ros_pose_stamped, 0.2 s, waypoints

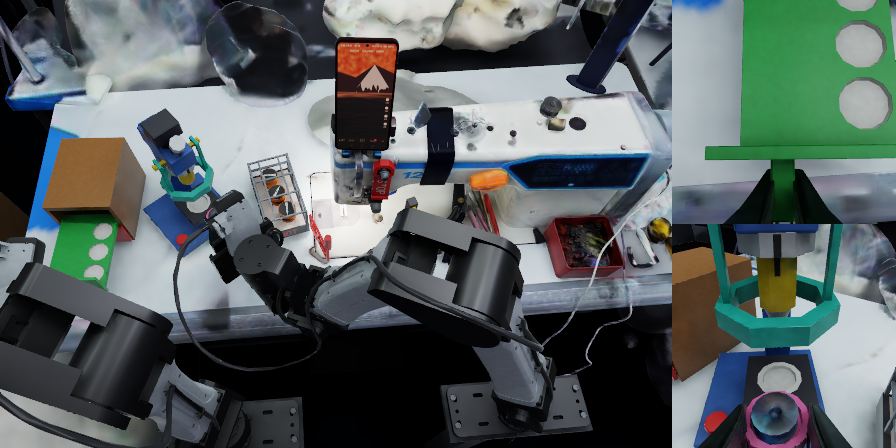R 299 217 112, 80 56 -21, 57 -82 0, 30. L 198 469 93, 58 -3 -82, -5 -100 0, 10. Camera -105 65 826, 47 -4 -88, -8 -100 0
right_pose: {position: {x: 0.2988, y: 0.2166, z: 0.1121}, orientation: {x: -0.741, y: -0.233, z: -0.601, w: 0.188}}
right_gripper: {position: 0.0299}
left_pose: {position: {x: 0.1978, y: 0.4692, z: 0.0931}, orientation: {x: 0.953, y: -0.025, z: 0.303, w: 0.010}}
left_gripper: {position: 0.0100}

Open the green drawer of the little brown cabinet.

right_pose: {position: {x: 0.2989, y: 0.2156, z: 0.1120}, orientation: {x: -0.741, y: -0.236, z: -0.601, w: 0.185}}
right_gripper: {position: 0.0246}
left_pose: {position: {x: 0.1845, y: 0.4695, z: 0.0931}, orientation: {x: 0.953, y: -0.024, z: 0.303, w: 0.008}}
left_gripper: {position: 0.0350}
